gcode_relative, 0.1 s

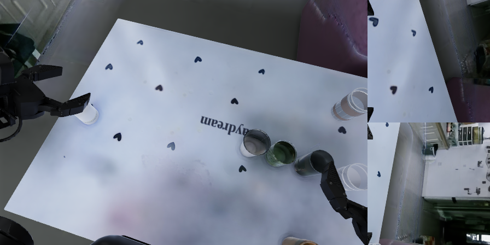R 372 -323 279, 91 31 -27, 31 -95 -2, 108. L 390 358 217, 74 -31 -59, -42 -91 -4, 108. Camera 176 -2 776, 31 9 -95, 29 -96 0

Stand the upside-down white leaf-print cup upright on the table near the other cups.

T2 G91 G1 X-7.5 Y9.2 Z-6.4 A0.7 B1.9 C-1.1 S107.8
